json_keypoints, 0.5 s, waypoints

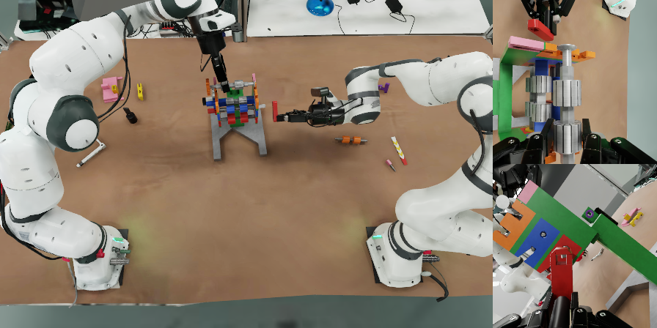R 411 -119 207, -9 100 0, 62 6 -78, 23. L 433 64 364, -53 -26 -80, -82 -8 57, 31. Camera -177 3 1172, 39 0 -92, -1 -100 0
{"right": {"points": [421.5, -238.1, 206.8, 397.3, -119.9, 224.2, 424.2, -117.3, 190.3]}, "left": {"points": [497.1, 95.4, 460.2, 412.3, 61.8, 378.2, 454.0, 65.9, 349.2]}}

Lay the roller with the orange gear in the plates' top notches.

{"right": {"points": [421.4, -238.1, 206.7, 404.3, -119.2, 215.0, 416.9, -118.0, 199.2]}, "left": {"points": [498.3, 86.8, 449.6, 423.8, 51.3, 361.8, 440.2, 52.8, 349.7]}}
